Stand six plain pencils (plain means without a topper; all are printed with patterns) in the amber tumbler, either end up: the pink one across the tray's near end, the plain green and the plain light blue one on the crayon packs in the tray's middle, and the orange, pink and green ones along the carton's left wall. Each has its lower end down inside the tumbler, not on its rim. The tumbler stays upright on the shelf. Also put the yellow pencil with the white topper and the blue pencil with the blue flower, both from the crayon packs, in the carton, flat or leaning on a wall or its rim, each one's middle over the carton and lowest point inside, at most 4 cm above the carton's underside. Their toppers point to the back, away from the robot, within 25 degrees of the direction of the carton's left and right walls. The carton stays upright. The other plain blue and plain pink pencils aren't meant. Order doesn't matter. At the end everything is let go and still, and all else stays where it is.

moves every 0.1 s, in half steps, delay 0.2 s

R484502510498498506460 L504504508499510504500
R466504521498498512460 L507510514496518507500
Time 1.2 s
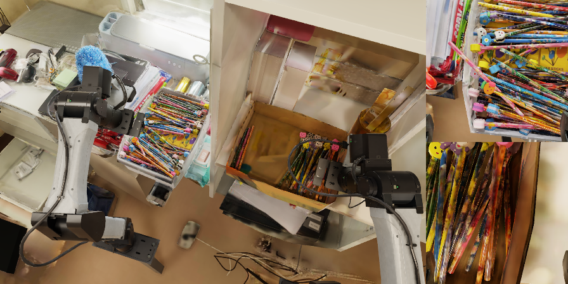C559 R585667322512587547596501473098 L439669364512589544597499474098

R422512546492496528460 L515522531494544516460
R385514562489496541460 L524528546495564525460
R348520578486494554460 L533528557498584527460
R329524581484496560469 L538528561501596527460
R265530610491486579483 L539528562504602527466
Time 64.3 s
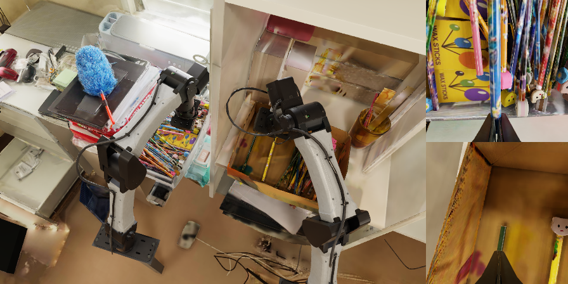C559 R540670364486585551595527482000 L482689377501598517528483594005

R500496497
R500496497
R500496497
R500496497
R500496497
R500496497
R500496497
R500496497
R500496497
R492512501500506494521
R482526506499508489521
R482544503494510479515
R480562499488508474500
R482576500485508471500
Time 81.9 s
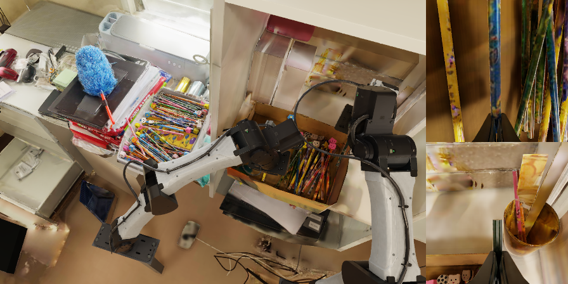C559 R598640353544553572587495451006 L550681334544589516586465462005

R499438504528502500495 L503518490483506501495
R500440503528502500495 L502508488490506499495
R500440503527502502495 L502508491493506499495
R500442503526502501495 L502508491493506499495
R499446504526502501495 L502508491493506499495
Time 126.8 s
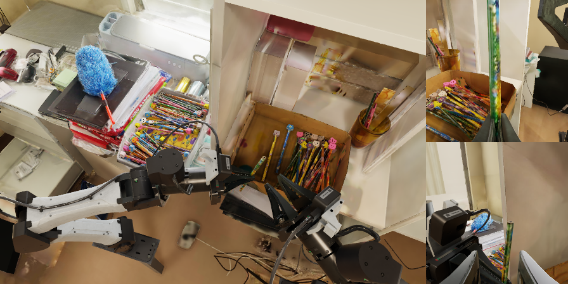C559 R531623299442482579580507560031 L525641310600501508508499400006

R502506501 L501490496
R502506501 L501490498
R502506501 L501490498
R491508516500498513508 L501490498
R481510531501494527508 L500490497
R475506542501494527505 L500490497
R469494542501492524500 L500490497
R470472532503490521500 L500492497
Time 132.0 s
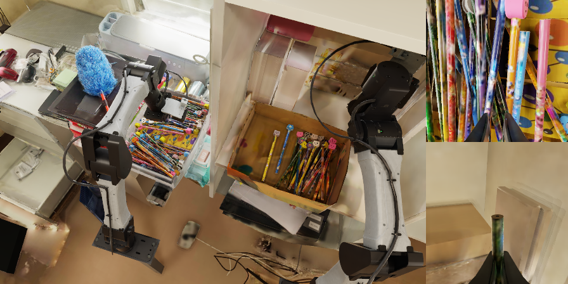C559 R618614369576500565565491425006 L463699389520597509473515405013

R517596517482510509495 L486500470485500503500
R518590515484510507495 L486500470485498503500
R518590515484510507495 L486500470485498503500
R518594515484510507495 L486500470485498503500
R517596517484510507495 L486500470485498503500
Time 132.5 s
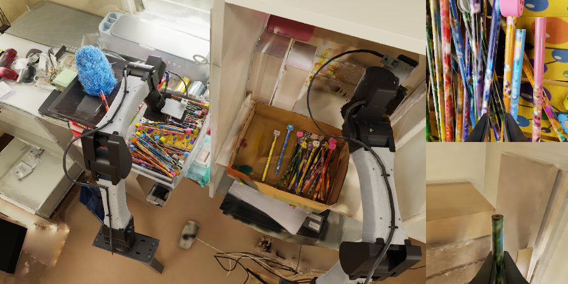C559 R619627371577509563564490424006 L463699389520598509472514405013

R515576513486508504495 L486500470485498503500
R516554509490508502495 L486500473486498504500
R512534508492504501495 L490500478487500502500
R507526511493500499495 L493502484492500501500
R507526511491498498495 L495502488493500502500
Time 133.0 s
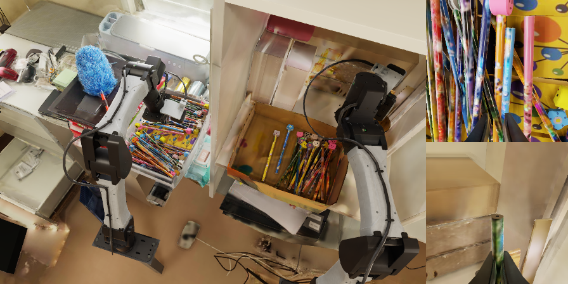C559 R619637374577515562564488424006 L462699387519598505472511405013

R507526511491500498495 L495502488
R508528509491500498495 L495502488
R508528506491502498495 L496502489
R508530506488502498495 L496502489
R508530506488502498495 L496502492
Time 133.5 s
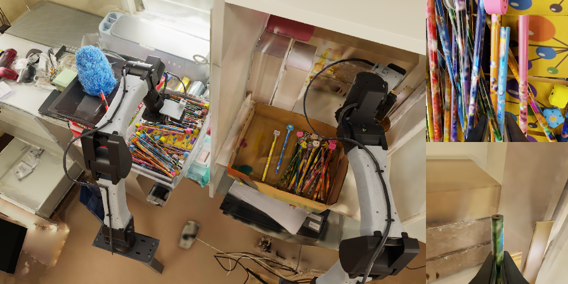C559 R619637374577514563564489424006 L462698386519598504472509404013

R508530506488502498495 L498502493
R508530506488502498495 L498502493
R509530505488502498495 L497502495
R509530505488502498495 L497502495
R508528506488502498495 L497502495
R506528505488502498495 L497502495
R506528505488502498495 L497502495
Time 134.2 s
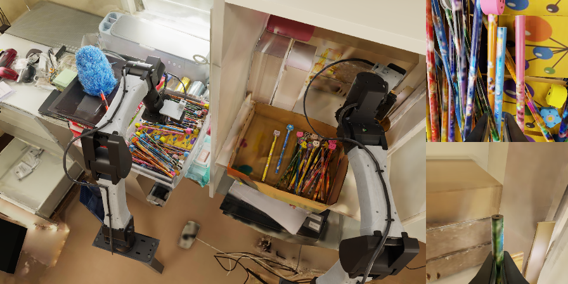C559 R619637374576514563565489424006 L461699386518598503472509404013

R507526504491502498495 L497502495
R506524502491502498495 L498502496
R506524502491502498495 L498502496
R506520502491502498495
R506520502491502498495
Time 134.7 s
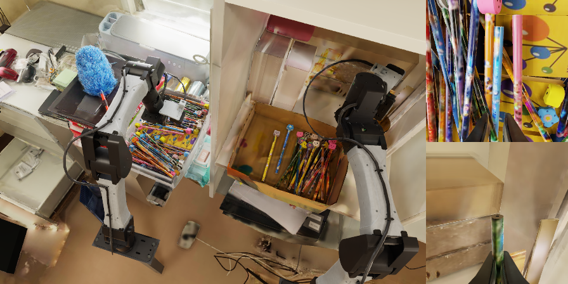C559 R619638375576515563565488425006 L461699385518598502472507404013

R506520502491502498495
R507520501491502498495
R507520501491502498495
R506520502491502498495
R506520502491502498495
R506518502493502499495
R506518502493502499495
R506518502493502499495
R507518501493502499495
R507518501493502499495
R506516500493502499495
R504516501493502499495
R503516500493502499495
R503514500494502498495
R503512500494502498495
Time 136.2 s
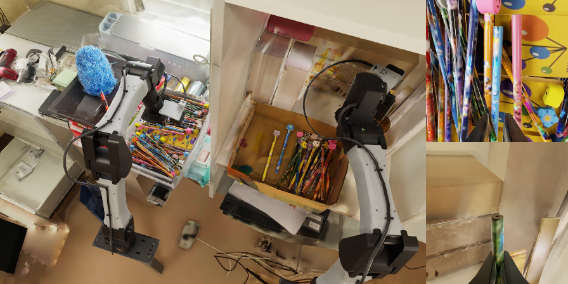C559 R620639375576515563564488425006 L461699385518598502472507404013

R503512500494502498495
R503510500
R503510500
R503510500
R503510500
R503508500
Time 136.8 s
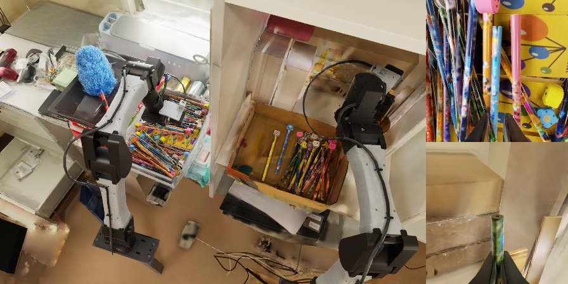C559 R620639375576516563564487425006 L461699385518598502472507404013

R504504498
hold
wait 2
R501524490 L502510501497500500500
R497548485 L500524503493500502500
R496538483502500501527 L502532504490500502500
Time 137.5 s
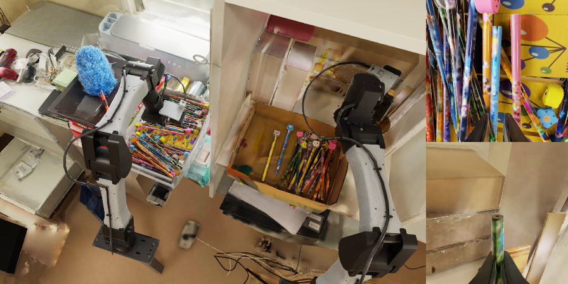C559 R620641375577516562564485425006 L461699385518598502472507404013

R496494483508500499527 L502538507489500501500
R488448477516500503519 L502538504489500501500
R482440469515502504500 L502530504492500501500
R463424453509502508500 L503524503494500500500
R445408441507502511500 L503520505
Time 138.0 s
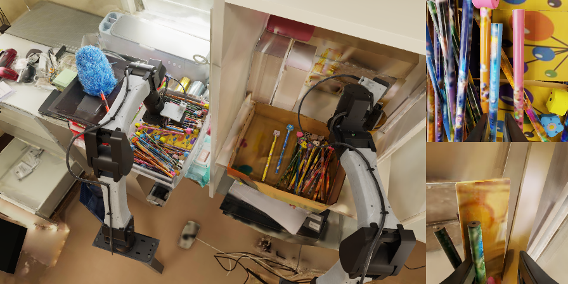C559 R621653374578521559563479425031 L461703385517599498472503404013

R422394428510492513500 L503518503494500500500
R414398416510484516500 L503516503
R407408408516468516500 L501514498
R400414410521454515500 L501512496
R393426410525444514500 L501510493
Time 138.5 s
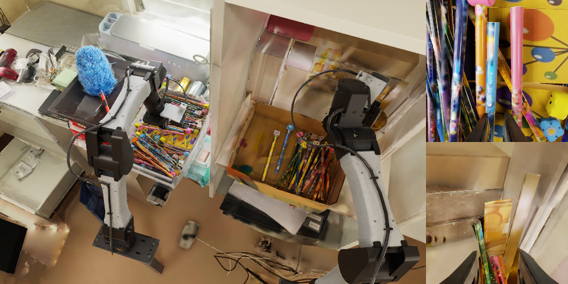C559 R609640367574524563567483428031 L461704385517599496472501404013

R392436411526438509500 L501508493
R394446415526438506500 L501514493494500500500
R398450419526438504500 L501518493492500501500
R418456436524448502500 L501522493490500502500
R436462451521458502500 L501526493489500501500
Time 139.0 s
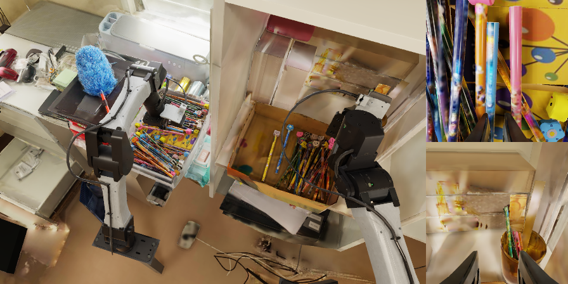C559 R590630348548519586588495452031 L461705385517599496472501404013

R462472473515476504500 L501526493489500501500
R478484486507486504500 L501526493489500501500
R486488491505492504500 L501526493489500501500
R489488491505494504500 L501526493489500501500
R489488491505494504500 L501526493490500502500
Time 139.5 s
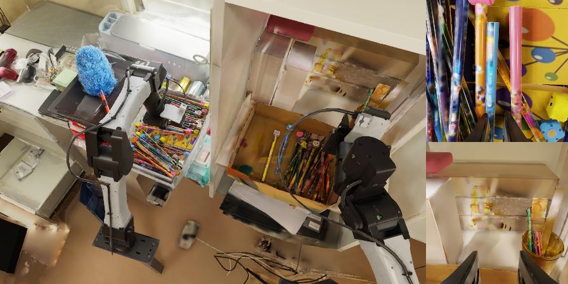C559 R583627341533513593594499466031 L461705385517599496472501404013

R489488491505494504500 L502522494490500502500
R489488491505492504500 L501506498
R489488491505492504500 L501506498
R489488491505494504500 L501506498
R492488491505496504500 L501506498
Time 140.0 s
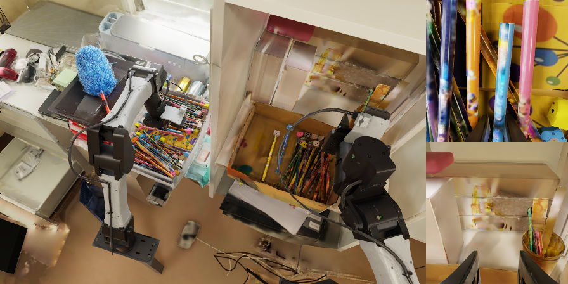C559 R583628341533513594594499467031 L461707384516598493472497404013

R493488489505496504500 L501506498
R495488490505496504500 L501506498
R495488490505496504500 L501506498
R495488490505496504500 L501506498
R495488490505496504500 L501506498
R495488490505496504500 L501506498
R495488490505496504500 L501506498
R495488490505496504500 L501506498
R495488490505496504500 L501504498500508500487
R496488489505498504500 L501502498500518500487
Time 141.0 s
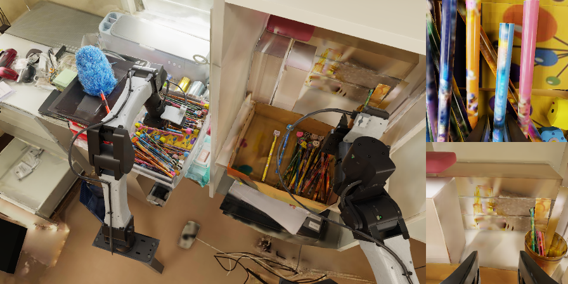C559 R582628341532513594595499468031 L461707384516598493472497404013

R498490490 L501502498500516500495
R498494496 L501502498500512500495
L512484495500504484495
L522466492500500472495
L543462484500498463495
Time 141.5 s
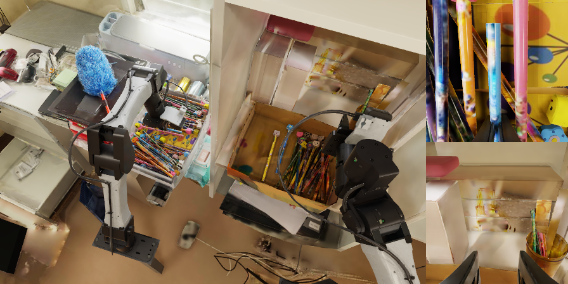C559 R582626340530512595595501469031 L461707384516598492467498406006

L565458476502498460495
L582450468506498458495
L598440462506498453495
L596422458513496448495
L585410459521492444495
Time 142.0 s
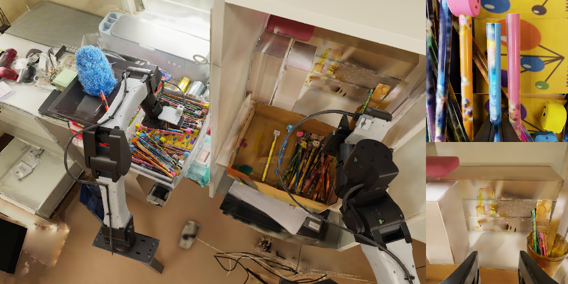C559 R581626340530512595595501469031 L463706382527596493469502405006

L568412463521492447495
L552416479523492457495
L540430500521494468495
L529444509521496478495
L525450511519498484495
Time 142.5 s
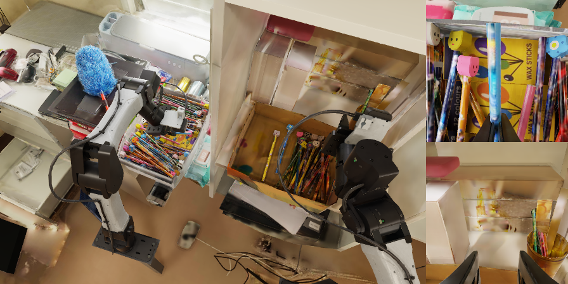C559 R581626340530512595595501469031 L471698374547588499475512404006

L522452508517500486495
L519452508517500489495
L518452507517500489495
L518452507517500489495
L518452507517500489495
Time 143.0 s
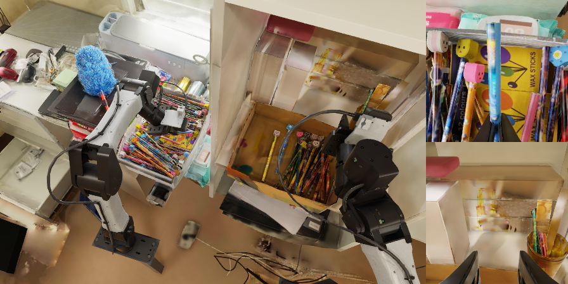C559 R581626340530512595595501469031 L472698374550587500477513404006

L518452507517500489495
L518452507517500489495
L518452507517500489495
L516456506516502490495
L513468503512502492495
L509482505507502495495
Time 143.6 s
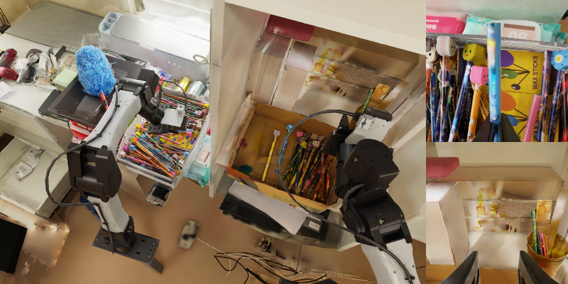C559 R581626340530511595595501469031 L473696375551586502478516404006

L505490507
L503492505
L503492505
L503492505
L503492505
L503494505
L502494504
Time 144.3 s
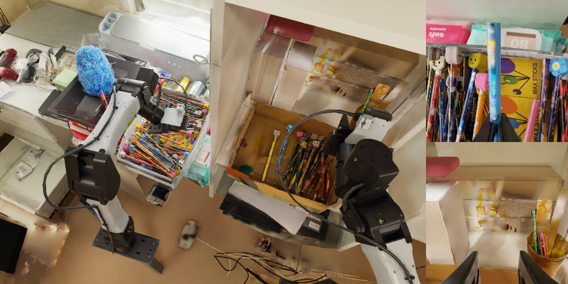C559 R581626340530512595595501469031 L474693374554584505477520405006

L502498504
hold
hold
hold
hold
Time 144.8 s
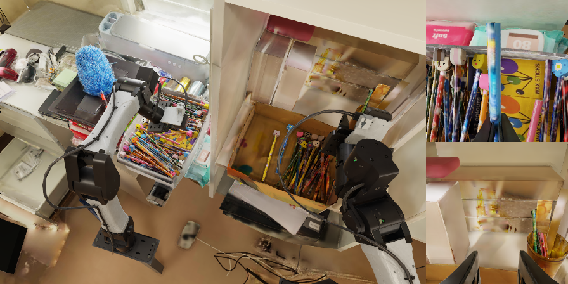C559 R581626340530512595595501469031 L474692375554584506478521405006

R482496487504492498500 L500490487503500503495
R461492475507484498500 L500480472507500504495
R422486444513466498500 L497454432516498506495
R397482418518452497500 L489434399525496508495
R378482399523440498500 L489426383530494505495
R372484394525434498500 L491430387534492500495
R369492397524430499500 L510442401527488489495
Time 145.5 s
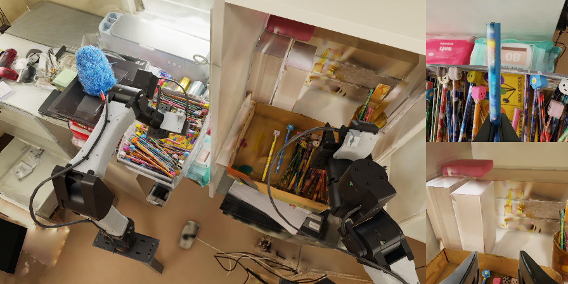C559 R567624331510506599599503490031 L476682364555582514476532409006

R368498402523428498500 L530446418522484480495
R373500403521428500500 L555438432508480462495
R375500403523430501500 L573430439497476448495
R407498421519446503500 L584426448479472438495
R435496440516460503500 L591422451466472432495
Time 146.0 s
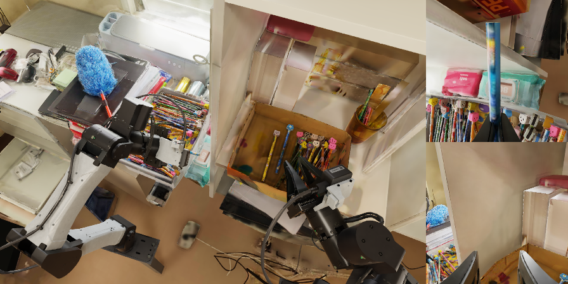C559 R540622308459492591591503541031 L483665339568568527481551416006

R468498470512480502500 L594420457451474427495
R488500487509492502500 L599418458443476425495
R497508500503500500500 L606410461441482424495
R502518507498504496500 L612398464442486422495
R502520507 L614392471452490420495
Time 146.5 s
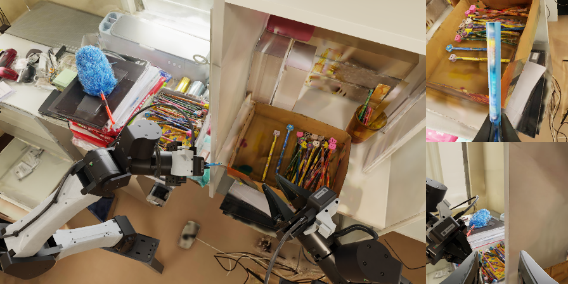C559 R529621299441486580580502560031 L501652320589543515501532405006

R502520507 L616390475461494420495
R500520506 L591406488472492431495
R500518506 L564416499479490441495
R500518506 L530432515488486456495
R499518507 L512450520495486469495
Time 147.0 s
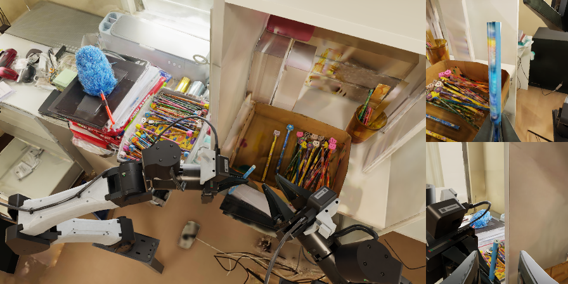C559 R529621299441486579580502560031 L522640308599510502502503400005

R500518506 L508480522499488486495
R500518506 L509508518498490499495
R499518504 L509516518500490503495
R500518506 L509514518499490502495
R500518506 L509514518500490500495
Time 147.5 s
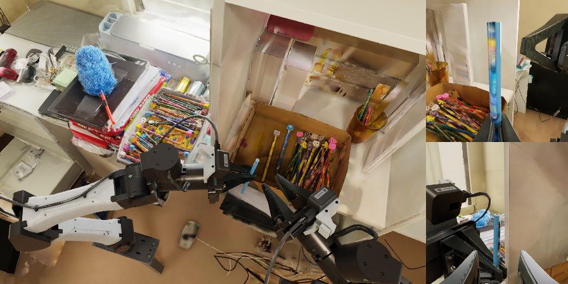C559 R529621299441486579580502560031 L524633307600498503503499400005

R500518506 L509512518500490500495
R500518506 L509512518500490500495
R500518506 L509512518500490500495
R500518506 L509512518500490500495
R499518504 L509512518500490500495
R499514504 L507510516500492500495
R502506501 L502504513501494498495
L501496508
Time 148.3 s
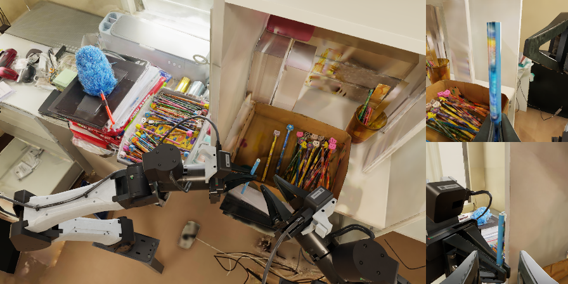C559 R529623299441487580580501560031 L525635308600499504504499400005

L498492506
L499492504
L498494506
L499494504
L499494504
L499494504
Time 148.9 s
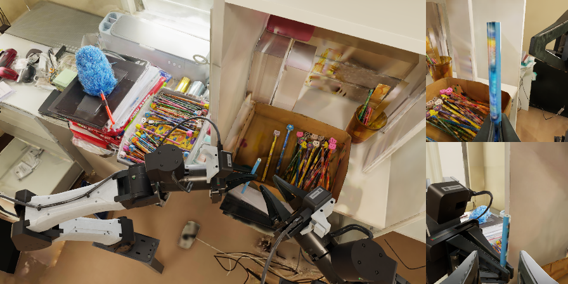C559 R529624299441488580580501560031 L526636309600500505505499400005

L499494504
L499494504
L499494504
L499496504
L499496504
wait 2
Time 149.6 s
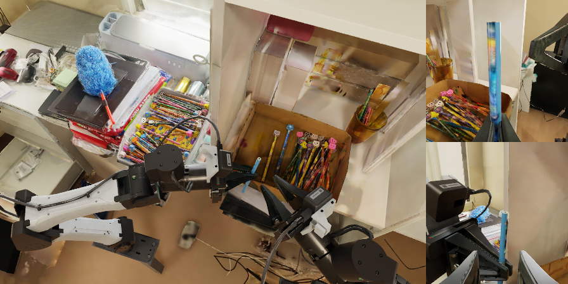C559 R529624299441488580581501559031 L526635309600499506506499400005

R491494514502496507508
R485488527502494513508
R476482537501494514505
R465478536501490514500
R459478530501490511500
R464472527501490511500
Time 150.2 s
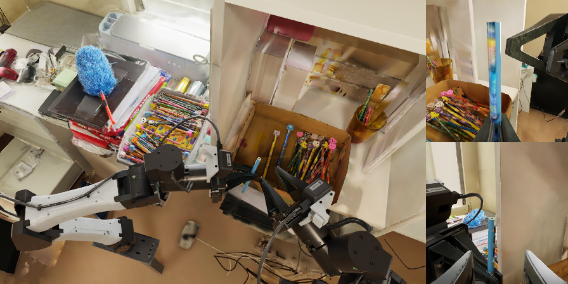C559 R529624304444486581582502557039 L526635309600498506506499400005

R480464512502492513500
R493460502504494514500
R501458493506494515460
R505458491507494514460
R504460493505496512483
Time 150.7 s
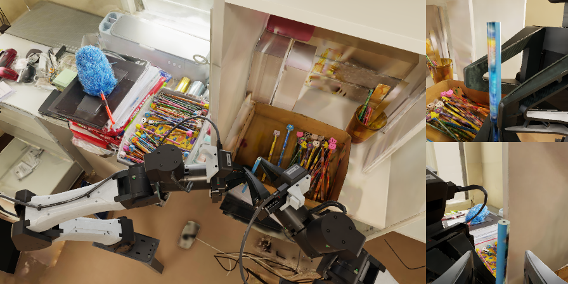C559 R522627310442489580581502559028 L526635309600498506506499400005

R501466490506494508495 L500504500
R502466491506496508495 L500504500
R502466491506496508495 L500504500
R502466491506496508495 L500504500
R502466491506496508495 L500504500
R502466491506496508495 L500504500497500503525
R502466491506496508495 L500504500497500503525
R502470491505496507495 L500504500497500503518
R500490497
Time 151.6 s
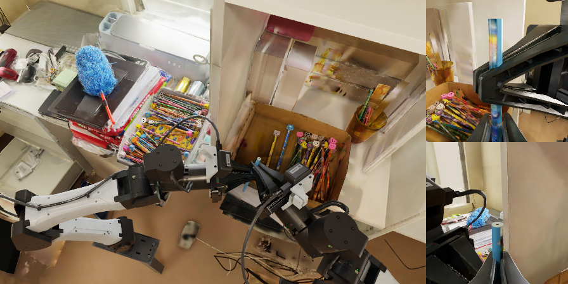C559 R522624310441487580580504560006 L525635309600498506506500400020

R499506502
R497512503
R499512504 L486500498
R499512504 L473500498
R519520521494516492495 L441504502503498503500
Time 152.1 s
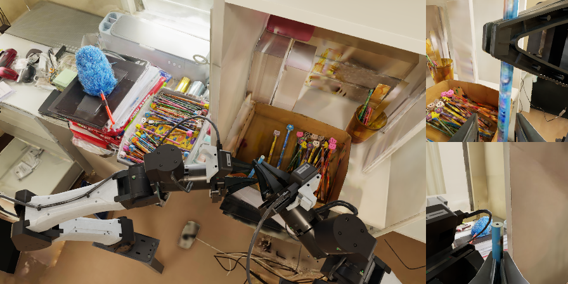C559 R523620309440482578579505561006 L525635309600499506506499400029

R540526539493530484495 L415510504508496506500
R579518567492552478495 L409540530526488528500
R609510587491570474495 L416566552541482550500
R630506597488580474495 L425598570549480573500
R639506596485584474495 L421606572552484584500
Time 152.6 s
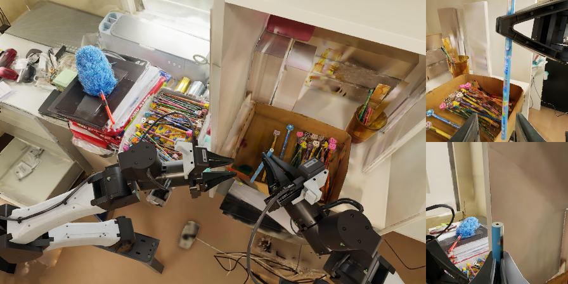C559 R530618314451483586587503550006 L512635314599502515515506401029

R643512597482586475495 L414614571547490593484
R644514596479586475495 L411618571542496599484
R646514594477584475495 L410620573531506602491
R648512591477582475495 L407622573522512605500
R649510584477578475495 L404622573508522601500
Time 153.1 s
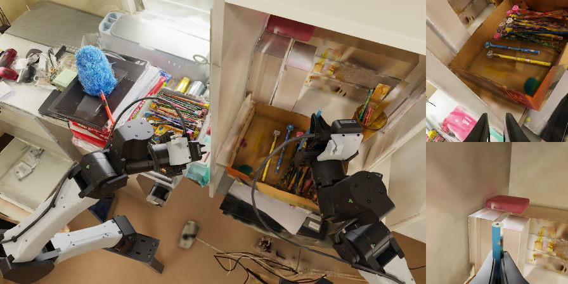C559 R557612333501489599600494499006 L495651334582541539521542412014

R647508580477574478495 L402618569497528597500
R641508575479568482495 L405612575486534588500
R636508571482564485495 L411602574478538578500
R623516565485556490495 L423604579470542566500
R615520563488552495495 L429606581462542557500
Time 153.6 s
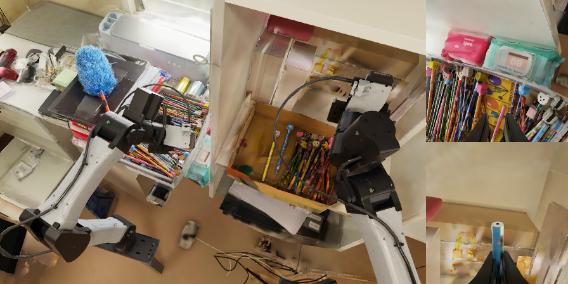C559 R586607351546492588587483453006 L477674356545582535489544411014

R604520559499546504495 L447602557461538543500
R600518556508542509495 L460592532462532533500
R595526552511538512495 L480564496470526520500
R592534546513536516495 L491538479478518510500
R577550539508530515495 L495514475486512504500
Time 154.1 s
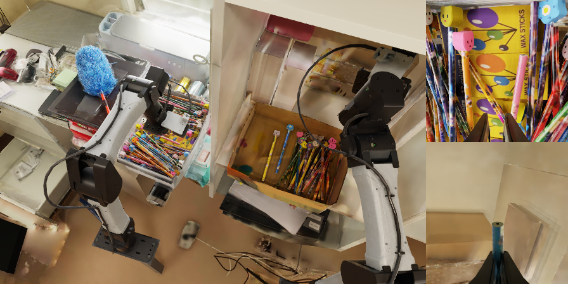C559 R608607364570492571569482430006 L466695374520597510463517409014

R561564533503524515495 L497506476487508502500
R542580528493514515495 L498506477487506502500
R532588524488510514495 L498506477487504502500
R525600523481506513495 L498506480489504501500
R524618528474504512495 L500506482489504501500
